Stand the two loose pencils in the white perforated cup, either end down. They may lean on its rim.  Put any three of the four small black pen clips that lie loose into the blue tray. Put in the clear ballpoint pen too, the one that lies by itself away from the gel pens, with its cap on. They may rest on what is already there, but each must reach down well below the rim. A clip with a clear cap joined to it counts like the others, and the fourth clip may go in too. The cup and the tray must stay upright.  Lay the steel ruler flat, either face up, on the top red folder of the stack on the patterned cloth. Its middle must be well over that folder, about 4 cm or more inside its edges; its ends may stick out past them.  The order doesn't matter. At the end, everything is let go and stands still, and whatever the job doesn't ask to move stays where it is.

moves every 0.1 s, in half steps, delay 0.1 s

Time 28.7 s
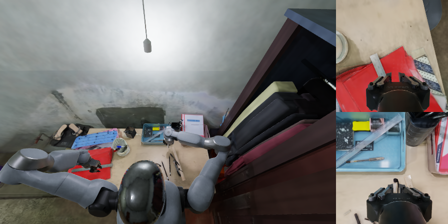C552 R508793382501598517600499498016e591703336 L371799325506600498475500403020e361641289

R485492574 L580504488499516498500
R485496574 L579504487499518498500
R485500574 L582504487497518497500
R485502574 L580502488497516497500
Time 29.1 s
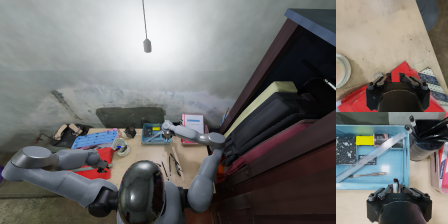C552 R505792396501598518600499499016e584702341 L386799324505600498464500407020e361642292

R487518567 L580504488500516497500e488524511
R490532562 L580504488500516497500e486530515
R496552541 L582504487497516497500
R500566527 L579502490499516498500
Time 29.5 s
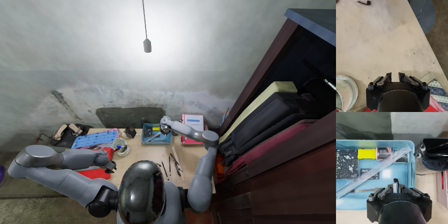C552 R502796409501598519600499499016e576704345 L400800323505600497454500411020e360646296

R502564511 L579502490499516498500
R502554506 L579502487499518498500
R504540505 L576502489499518498500
R503532503 L576502487499516498500
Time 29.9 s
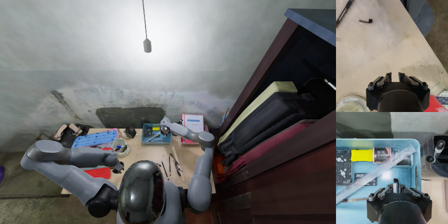C552 R502808413501598519600499498016e571709346 L415800322505600496444500417020e362651305

R501516502500500500514 L574502488499516498500e525526558
R502504499500500500510 L576502489499516498500e531526563
R500498500500500500507 L574502491500516500500
Re498486504 L574502491500518500500
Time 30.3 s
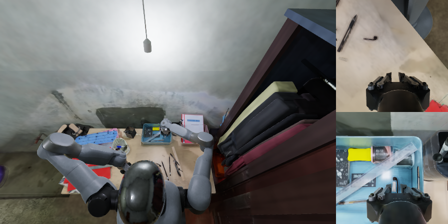C552 R502811413501598518600499498024e571711346 L430801321504600496435500424019e368656318

R502488499e501482504 L574502488499518498500
R503478497 L574502491499516498500
R501456492 L571502493500516500500
R499436490 L571504496500516500500
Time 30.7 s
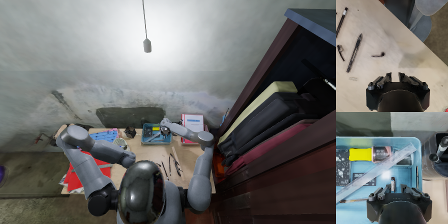C552 R502808412501598518600499498025e571708346 L445801319504600495427499432019e380659332

R498428494 L571504496500516500500
R498434494 L570502497500516500500e583502547
R499450493 L570502497500516500500e588496540
R499460496 L571504499502516499500
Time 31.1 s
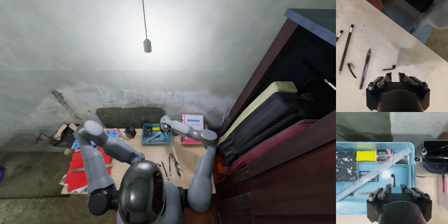C552 R502795410501598518600499498025e574702346 L459802318503600494419499441019e396662342

R500478497 L571504499502514499500
R502492499 L571502499500514500500
L571502499500516500500e578506519
L571502499500516500500e575508516
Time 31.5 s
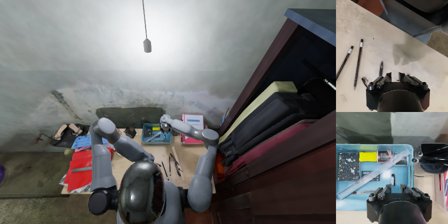C552 R502791410501598519600499498025e575700346 L474803317503600494413499450019e412664348

L570504497500514500500
L571504499500514500500
L570508497500514500500
L567510500500514500500e546536510
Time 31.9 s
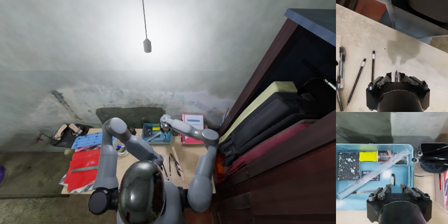C552 R502791410501598518600499498025e575700346 L488804316502600494408499460019e426666351

L538508501500508500500e515536508
L533508501
L534510499
Re497490503 L528508499
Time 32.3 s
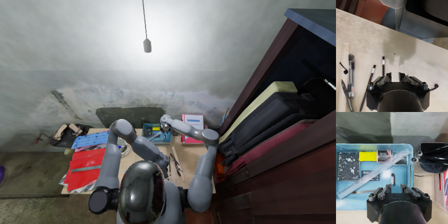C552 R502791410501598518600499498025e575700346 L497805316501600494406499465019e433672352

Re497490503 L520508501e498534507
L518508500e495540507
L517508498
L514506504
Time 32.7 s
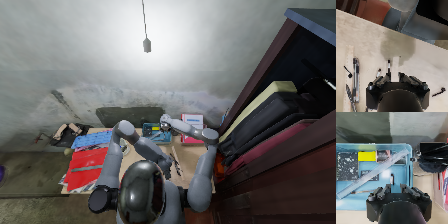C552 R502791410501598518600499498025e575699346 L502807315501600494406499465019e435678353

L511506501
L511506501
L508504501e496520501
L507504502e494520502
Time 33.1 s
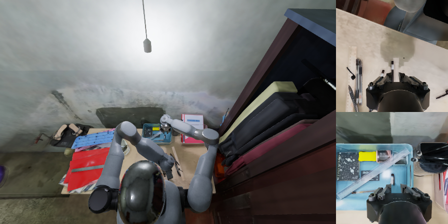C552 R502791410501598518600499498025e575699346 L504808315501600494406499465019e437680353

L507504499
L507504502
L504502502
hold
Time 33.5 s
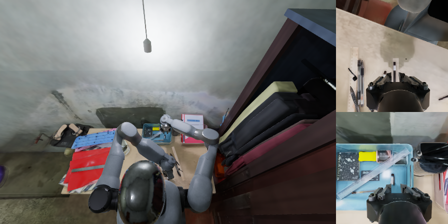C552 R502791410501598518600499498025e575699346 L506809315501600494407499464019e437683354

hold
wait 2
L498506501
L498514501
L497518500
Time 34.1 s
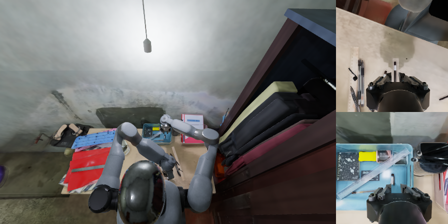C552 R502791410501598518600499498025e575699346 L506810315502600494407499464019e437684354

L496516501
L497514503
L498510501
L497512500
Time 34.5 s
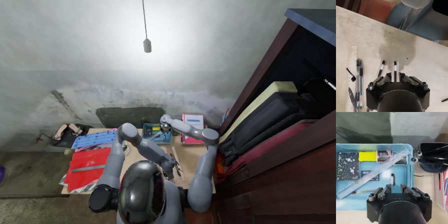C552 R502791410501598518600499498025e575699346 L506812316502600494407499464019e437686354

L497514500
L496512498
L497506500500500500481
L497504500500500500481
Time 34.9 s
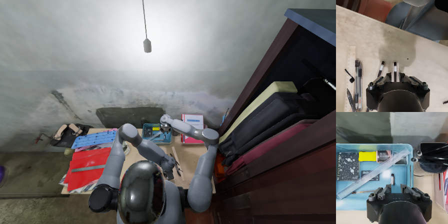C552 R502791410501598518600499498025e575699346 L506814316502600494407499464015e437688354

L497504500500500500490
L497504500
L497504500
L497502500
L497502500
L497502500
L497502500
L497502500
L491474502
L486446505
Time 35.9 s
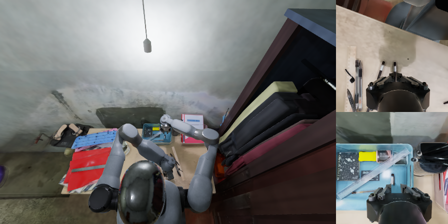C552 R502791410501598518600499498025e575699346 L506814316502600494407499464006e436687354

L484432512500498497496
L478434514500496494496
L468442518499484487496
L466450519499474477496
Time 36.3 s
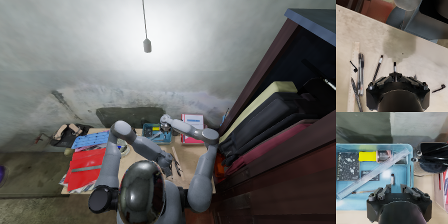C552 R502791410501598518600499498025e575699346 L502802319505600494408502460006e425679353

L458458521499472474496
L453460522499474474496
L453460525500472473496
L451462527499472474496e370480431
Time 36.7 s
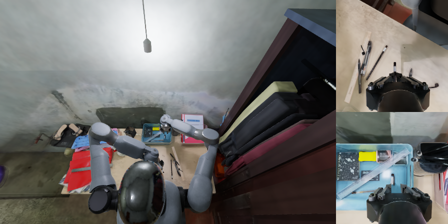C552 R502791410501598518600499498025e575699346 L494793326524597497421518442006e397678346

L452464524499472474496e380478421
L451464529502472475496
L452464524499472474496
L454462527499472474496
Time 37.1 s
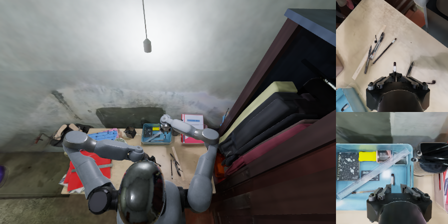C552 R502791410501598518600499498025e575699346 L484786333542590504440532427006e370677328

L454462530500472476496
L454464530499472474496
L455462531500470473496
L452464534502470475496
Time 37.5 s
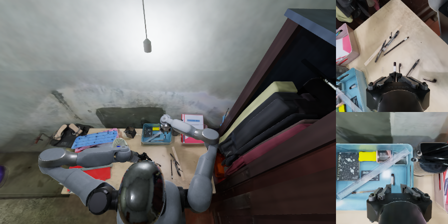C552 R502791410501598518600499498025e575699346 L474778340557581514463541416006e352681303

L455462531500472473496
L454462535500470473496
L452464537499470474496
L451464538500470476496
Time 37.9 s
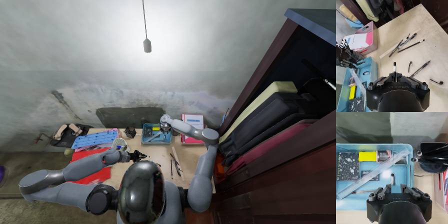C552 R502791410501598518600499498025e575699346 L464770346567569528490545411006e344689276

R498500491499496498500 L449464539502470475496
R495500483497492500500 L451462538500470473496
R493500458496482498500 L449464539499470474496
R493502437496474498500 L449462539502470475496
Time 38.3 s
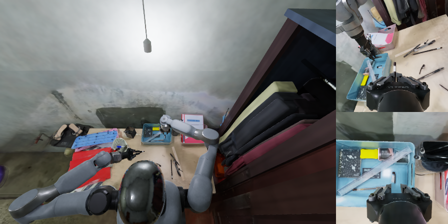C552 R501791407501599517600499503025e576699346 L454763354571556542518543412006e344695255

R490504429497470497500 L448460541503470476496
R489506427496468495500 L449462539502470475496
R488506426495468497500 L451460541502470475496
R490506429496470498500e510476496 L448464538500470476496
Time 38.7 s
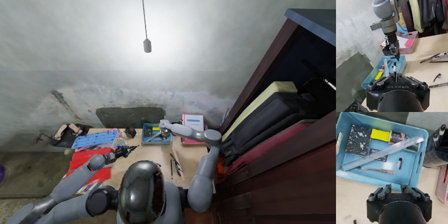C552 R498792393499599514597497524025e579697344 L444755362570543558545538419006e347700242

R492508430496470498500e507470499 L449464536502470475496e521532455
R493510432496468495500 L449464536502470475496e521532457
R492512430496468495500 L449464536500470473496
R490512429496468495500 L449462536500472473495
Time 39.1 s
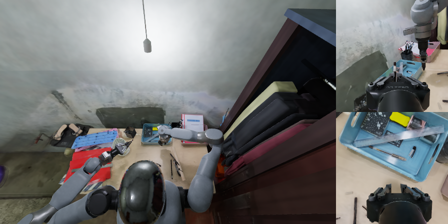C552 R496794379498599511590497544025e580692344 L433748369562530573568527431006e351705233

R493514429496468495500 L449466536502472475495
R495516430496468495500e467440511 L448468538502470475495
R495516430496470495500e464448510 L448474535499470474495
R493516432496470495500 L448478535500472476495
